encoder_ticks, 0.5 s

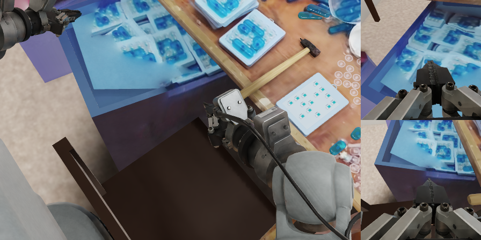R joints -20 41 -20 111 36 -39 -46, 408 35 94, 10 78 -62, 99 -12 1, 0. L joints 122 -47 -59 -134 -65 20 -31, 343 439 15, 75 24 -62, 31 -95 1, 0. Camera 171 -198 777, 24 32 -92, 80 -60 0
1824,2517,1822,3314,2459,1604,1526,0,3440,1510,1376,520,1310,2273,1696,0

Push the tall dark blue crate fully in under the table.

1908,2575,1668,3329,2498,1571,1632,0,3441,1474,1417,525,1324,2253,1649,0
